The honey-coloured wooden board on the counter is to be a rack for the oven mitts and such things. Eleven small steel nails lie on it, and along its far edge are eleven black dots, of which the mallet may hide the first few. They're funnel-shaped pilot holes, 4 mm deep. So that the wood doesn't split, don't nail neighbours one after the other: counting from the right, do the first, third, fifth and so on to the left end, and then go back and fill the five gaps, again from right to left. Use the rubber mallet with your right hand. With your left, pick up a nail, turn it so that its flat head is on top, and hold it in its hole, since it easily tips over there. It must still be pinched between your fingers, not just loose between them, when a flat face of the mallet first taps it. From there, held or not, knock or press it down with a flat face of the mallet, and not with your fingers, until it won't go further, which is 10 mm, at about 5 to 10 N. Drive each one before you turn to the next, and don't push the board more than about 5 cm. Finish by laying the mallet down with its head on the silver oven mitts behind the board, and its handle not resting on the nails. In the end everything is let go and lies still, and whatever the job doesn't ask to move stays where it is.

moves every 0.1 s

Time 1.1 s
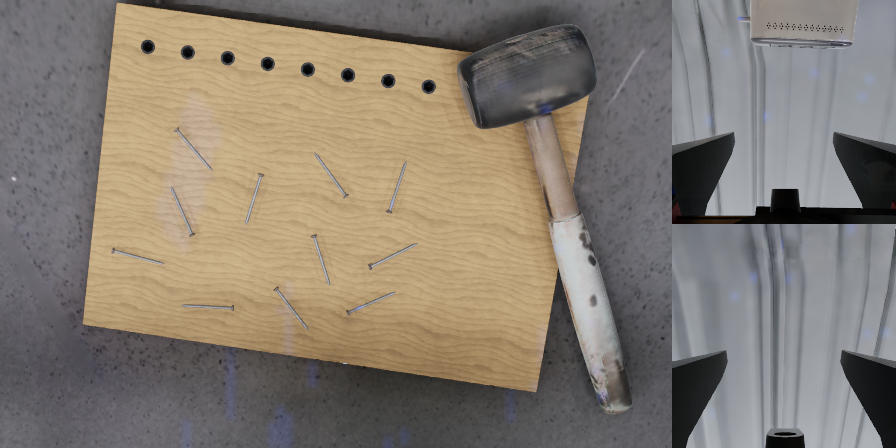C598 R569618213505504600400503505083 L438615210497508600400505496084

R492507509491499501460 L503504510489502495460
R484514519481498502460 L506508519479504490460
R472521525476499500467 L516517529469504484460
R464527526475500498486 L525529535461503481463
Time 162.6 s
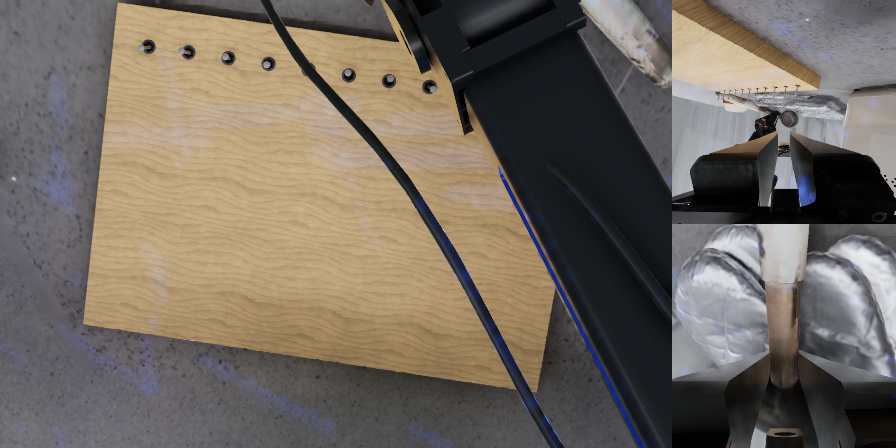C598 R514668292513586550430544443020 L432655237574547548439519577009

R500512497
R500512497
R500511497
R500511496
R500512496
R500510496
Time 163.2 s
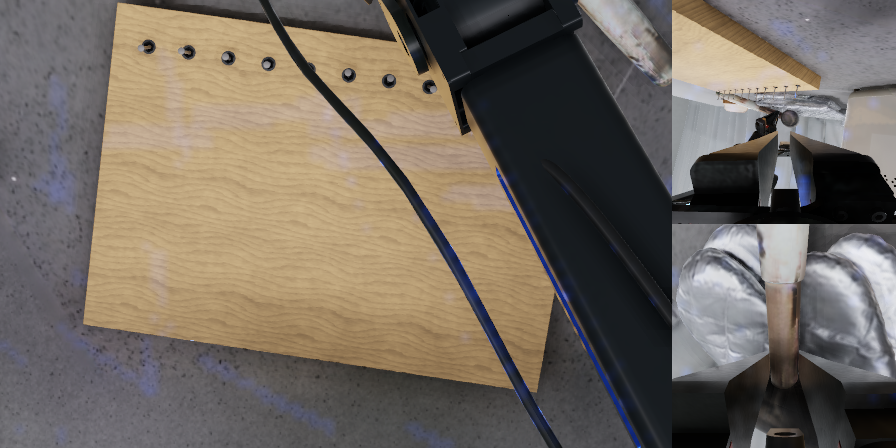C598 R514668292513585551431544443020 L432655237574547548439519577009

R500509496
R500508496
R500508497
R500508496498500501514
R500508496497500501513
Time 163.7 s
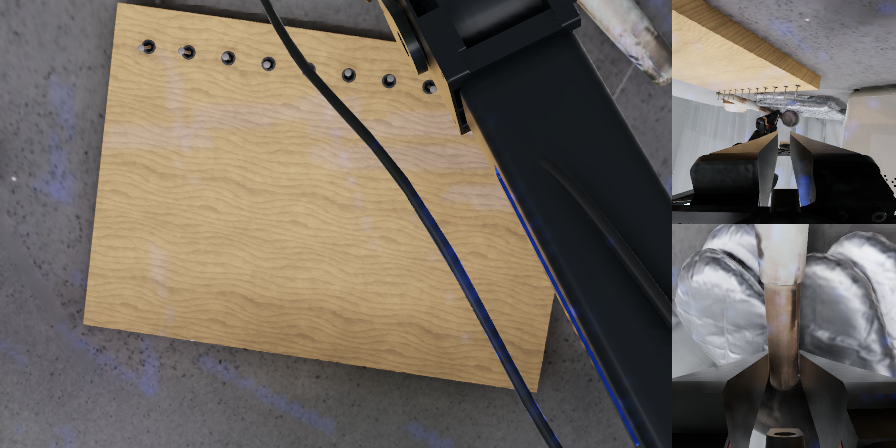C598 R514669292513585551430545444026 L432655237574547548439519577009

R500507495497500501510
R499503496
R500503496
R499502496
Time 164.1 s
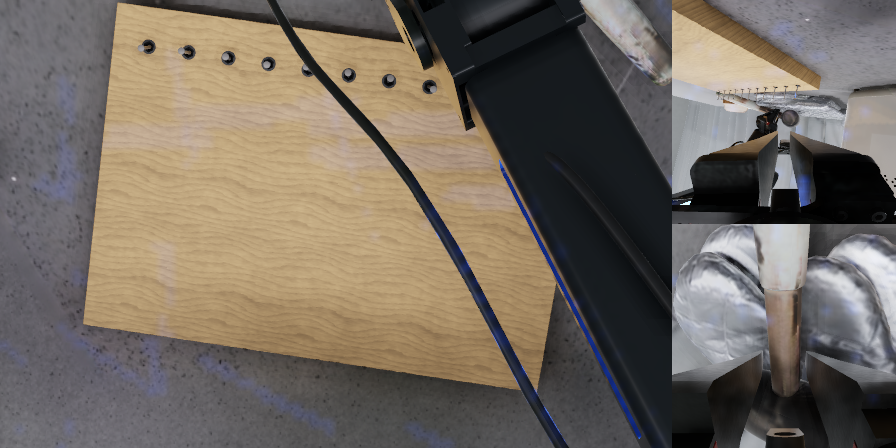C598 R514670292513585551430544444031 L432655237574547548439519577009

R498499494
R498496493
R499487488
R497478485
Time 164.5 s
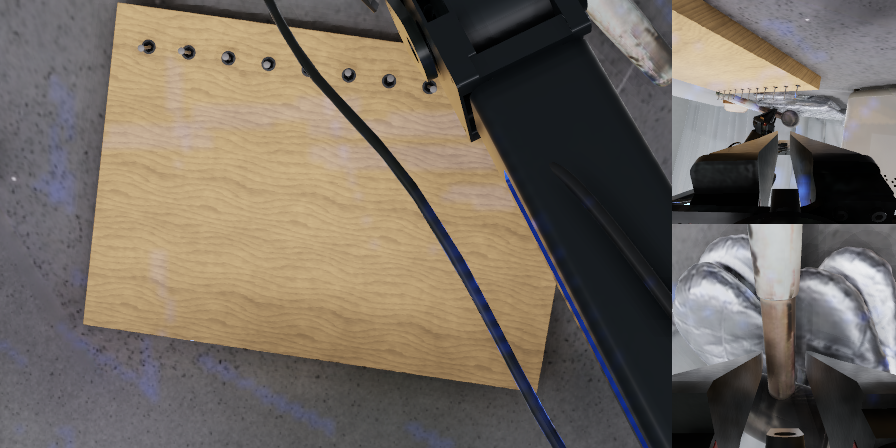C598 R515669289513587548430542443031 L432655237574547548439519577009

R496464480
R496452478
R499442477504500500500
R504440477505501500500
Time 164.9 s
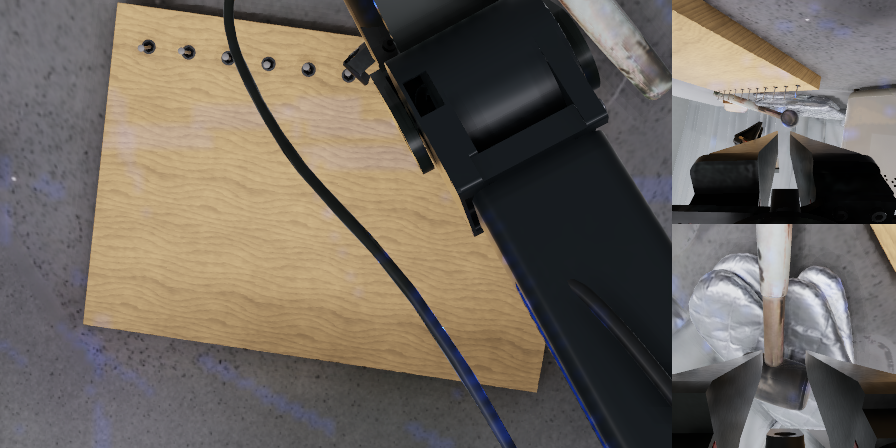C598 R513655277511588545431540440031 L432655237574547548439519577009

R507445478504502499500
R509450481504502499500
R508467491504502498500
R506481500504501498500
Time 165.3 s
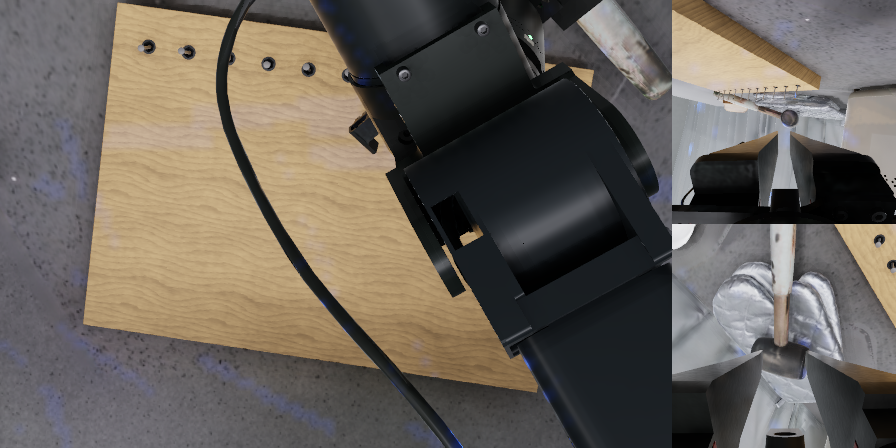C598 R514642270511588546430540440031 L432655237574547548439519577009

R504490504504501498500
R503489505504501499500
R503487506505501499500
R503487506505501499500
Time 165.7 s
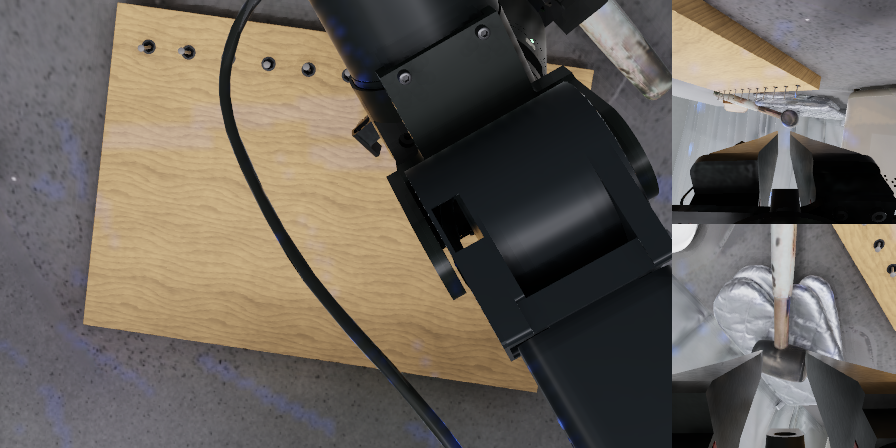C598 R515642270512588546431540441031 L432655237574547548439519577009

R502489506504501499500
R501494504
R501497502
hold
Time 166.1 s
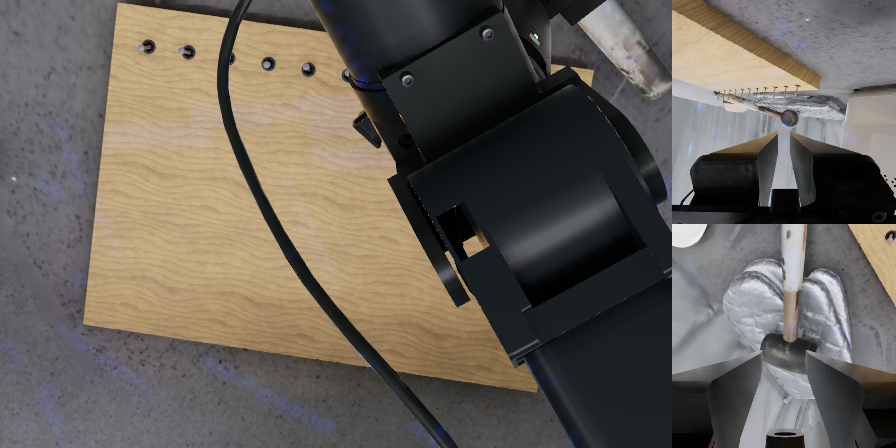C598 R515640271512587548430542442031 L432655237574547548439519577009

hold
hold
hold
hold
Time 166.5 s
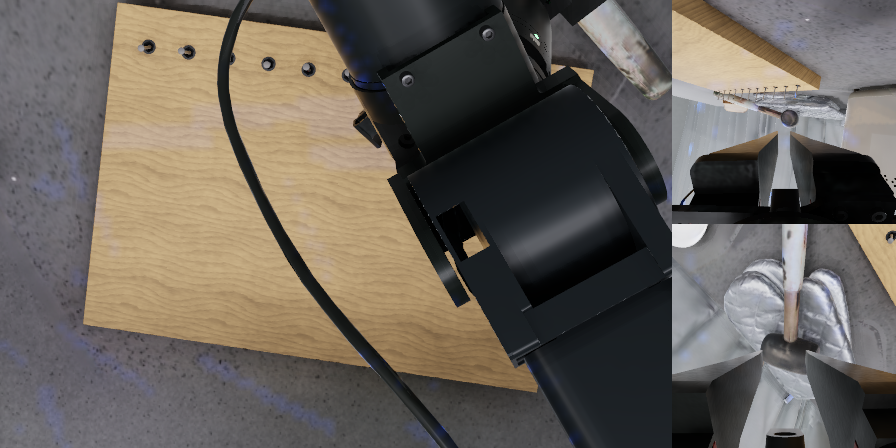C598 R515640271513587548431543442031 L432655237574547548439519577009

hold
hold
hold
hold
